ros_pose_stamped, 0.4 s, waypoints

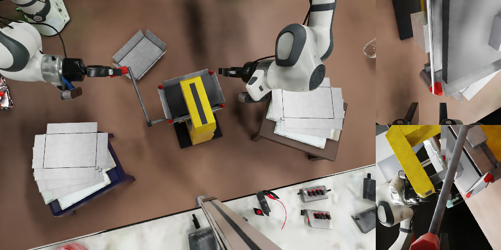R 482 -190 309, 21 97 -14, -50 -2 -87, 27. L 526 176 222, -50 -49 -72, 6 -84 53, 24. Camera 872 -43 1078, -20 5 -98, 23 97 0
right_pose: {position: {x: 0.4817, y: -0.1898, z: 0.3090}, orientation: {x: -0.708, y: 0.265, z: 0.092, w: 0.648}}
right_gripper: {position: 0.0270}
left_pose: {position: {x: 0.5257, y: 0.1762, z: 0.2221}, orientation: {x: 0.925, y: -0.046, z: -0.256, w: 0.276}}
left_gripper: {position: 0.0239}

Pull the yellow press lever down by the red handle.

right_pose: {position: {x: 0.5832, y: -0.1851, z: 0.3655}, orientation: {x: -0.707, y: 0.260, z: 0.097, w: 0.650}}
right_gripper: {position: 0.0002}
left_pose: {position: {x: 0.5267, y: 0.1706, z: 0.2151}, orientation: {x: 0.925, y: -0.047, z: -0.259, w: 0.274}}
left_gripper: {position: 0.0236}
